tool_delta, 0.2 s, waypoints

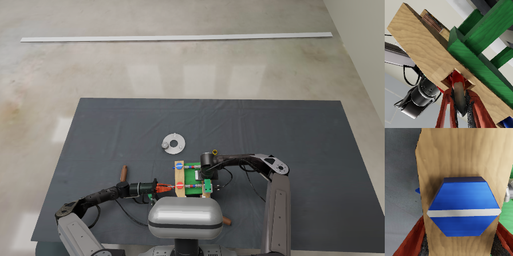R 52 1097 331, 0 100 -1, -100 0 -5, 46. L -133 1100 288, 100 0 5, -3 66 75, 11. Camera 1212, -1 87 50, 100 2 0

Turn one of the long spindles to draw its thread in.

R501500500500501500454 L502498508501500548489
